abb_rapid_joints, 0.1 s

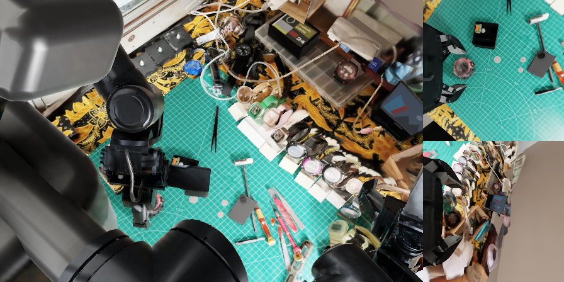R joints 11 -10 -15 -115 7 46 35, 462 -330 153, 79 22 -57, 26 -97 -2, 107. L joints 121 159 64 -102 115 41 56, 176 40 19, 0 1 -100, -82 -57 0, 75. Camera -15 -304 1011, 34 31 -89, 67 -75 0
T_ROB_R: MoveAbsJ [10.7,-9.7,-15.5,-114.9,6.5,45.7,35.2], vmax, fine, tool0;
T_ROB_R: g_MoveTo 106.6;
T_ROB_L: MoveAbsJ [120.8,158.9,63.6,-102.3,114.9,41.4,55.8], vmax, fine, tool0;
T_ROB_L: g_MoveTo 75.3;

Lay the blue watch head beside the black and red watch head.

T_ROB_L: MoveAbsJ [117.5,156.1,65.1,-106.4,116.6,43.2,56.1], vmax, fine, tool0;
T_ROB_L: g_MoveTo 61.0;
